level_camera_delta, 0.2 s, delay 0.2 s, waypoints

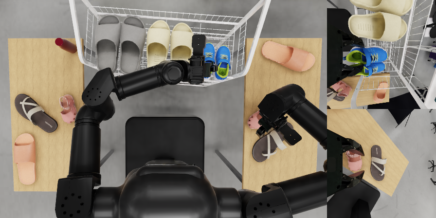R 482 1066 -162, 34 87 -37, -78 3 -63, 59. L 182 1042 127, 31 93 18, 95 -30 -6, 60. Camera 1109, -1 100 -6, 100 1 0

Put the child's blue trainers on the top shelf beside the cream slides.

R525498478494498498501 L501517502500502500478
